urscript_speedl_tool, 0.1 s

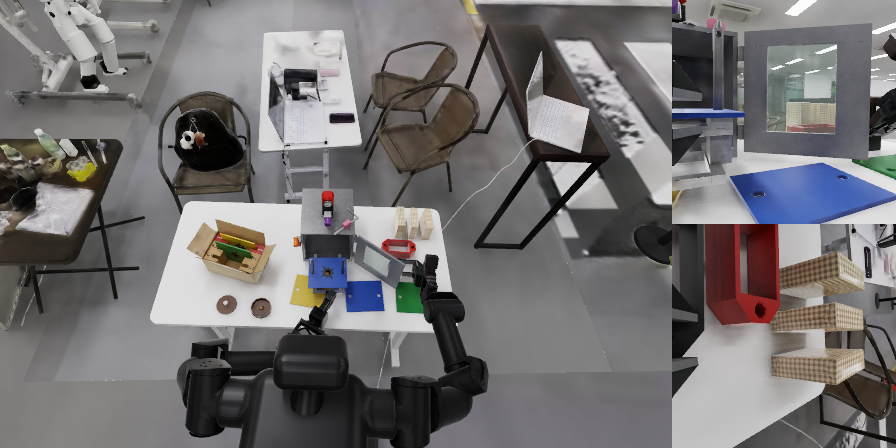R 379 1340 690, 5 55 83, 100 1 -7, 27. L 13 1288 534, 49 5 87, -2 100 -4, 19. Camera 1380, 2 83 56, 100 -2 0

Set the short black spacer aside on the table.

speedl(in_tool([-0.021, -0.001, 0.018, 0.00, 0.00, 0.00]), a=5) # right
rq_move(255) # right
speedl(in_tool([0.010, 0.006, 0.020, 0.16, 0.03, 0.04]), a=5) # left
rq_move(208) # left
